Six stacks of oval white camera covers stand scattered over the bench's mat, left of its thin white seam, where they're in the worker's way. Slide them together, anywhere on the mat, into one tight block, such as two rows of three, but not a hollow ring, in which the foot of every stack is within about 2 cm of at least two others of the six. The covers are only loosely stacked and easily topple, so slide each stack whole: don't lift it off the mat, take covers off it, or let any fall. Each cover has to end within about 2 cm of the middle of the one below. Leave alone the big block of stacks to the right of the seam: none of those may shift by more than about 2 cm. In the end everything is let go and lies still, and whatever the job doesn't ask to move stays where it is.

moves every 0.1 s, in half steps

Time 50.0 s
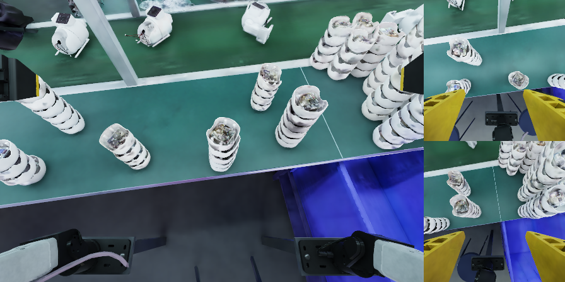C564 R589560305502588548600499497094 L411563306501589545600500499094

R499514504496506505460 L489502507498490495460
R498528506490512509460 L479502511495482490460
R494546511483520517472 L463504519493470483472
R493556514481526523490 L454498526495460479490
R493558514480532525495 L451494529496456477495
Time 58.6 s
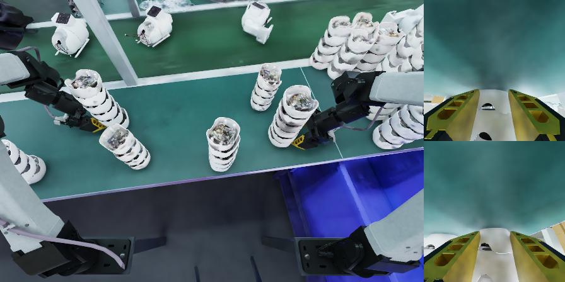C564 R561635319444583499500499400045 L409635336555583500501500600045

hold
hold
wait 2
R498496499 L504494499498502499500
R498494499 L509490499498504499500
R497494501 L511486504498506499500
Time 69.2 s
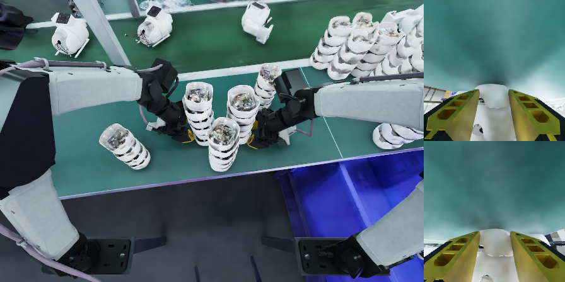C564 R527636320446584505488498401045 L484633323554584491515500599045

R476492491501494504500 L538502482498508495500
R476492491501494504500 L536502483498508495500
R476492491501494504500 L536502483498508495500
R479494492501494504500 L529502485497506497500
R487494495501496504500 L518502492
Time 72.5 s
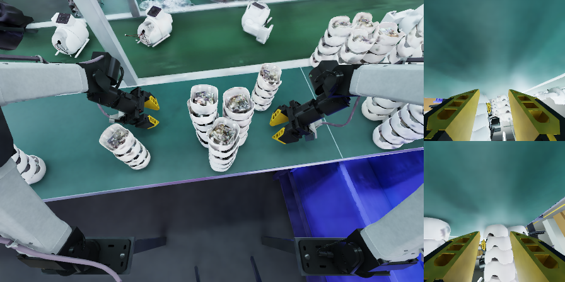C564 R546628321439579495496491400045 L451631338557581514496486599045

R554500528505500493500 L410466520519488505500
R550504531505498491500 L413466507518492504500
R552506534503498491500 L409466493513494505500
R564510540504498489500 L391468484511492504500
R555510531504500489500 L412470491513494505500
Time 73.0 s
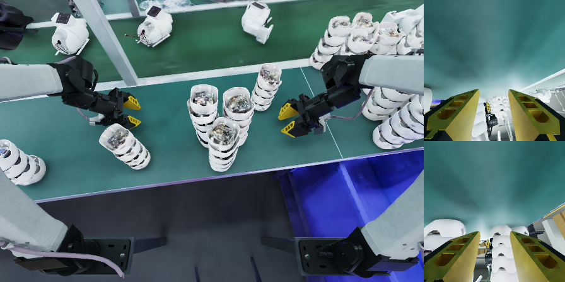C564 R553628326439579496497493400045 L436631338557580519490484598045

R552512534504498489500 L422470476513498505500
R552514538500498487500 L426470456511500506500
R559518547501498485500 L414472443509500505500
R554518534501500485500 L429472466510500508500
R544514537502500490500 L441476457509504510500
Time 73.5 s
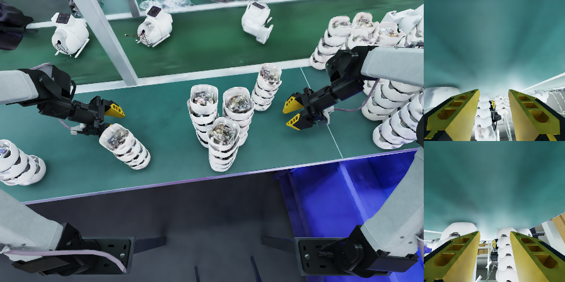C564 R558629332439580496498493400045 L426630329558580517490486599045

R539512544502500494500 L447480440509506512500
R540512555503498497500 L441482423506506513500
R535512538 L447482447508504513500
R527510542 L459486443505504515500
R522508546502498494500 L470490430500504513500
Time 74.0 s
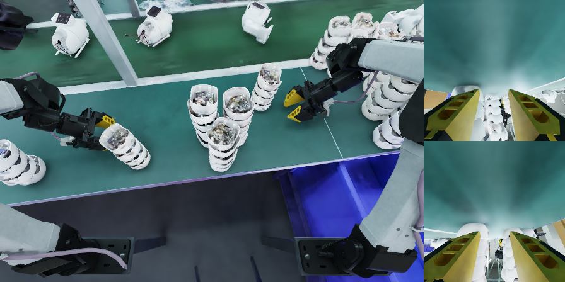C564 R560629341439579496500495400045 L423630317558580512494489599045

R521510552502498494500 L471490417496502511500
R519512537 L469490440500500513500
R516512533500498494500 L475494451500494513500
R512508532501498492500 L482494455497488509500
R511508534502498490500 L484496456495484509500
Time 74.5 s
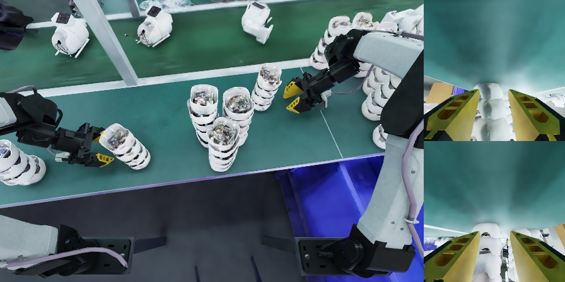C564 R561630349439579497501496400045 L424630304559581507494495600045

R509510527502498490500 L481494465495482509500
R510512520500500489500 L481494472497482509500
R512514513498500489500 L477494481499484508500
R514514514498500489500 L476494485499484508500
R515514516498500489500 L474494489499482508500
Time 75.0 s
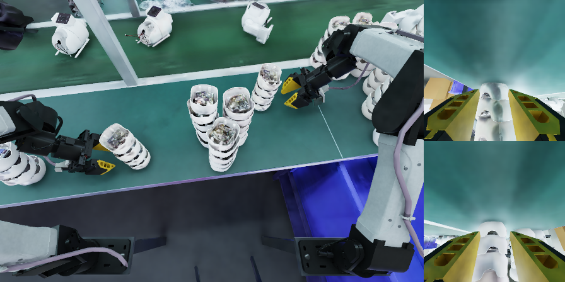C564 R560629353439579497503499400045 L425631300559580506488501599045

R515514518498502489500 L477494487499480508500
R515514518498502489500 L476492489500480506500
R514514514498502489500 L476492489502482507500
R516514508496502488500 L477492494504486508500
R518516504496502488500 L477492498504488508500
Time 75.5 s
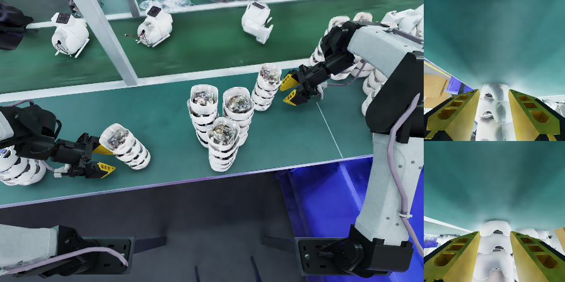C564 R559629355439579498503500400045 L425631298559581508482504598045

R518516502496502488500 L477492500504490508500
R518518502496502488500 L477492498504492508500
R518516502496502488500 L477492498505492508500
R517514500495502490500 L481494500504494508500
R513510500496502492500 L486498497502498505500
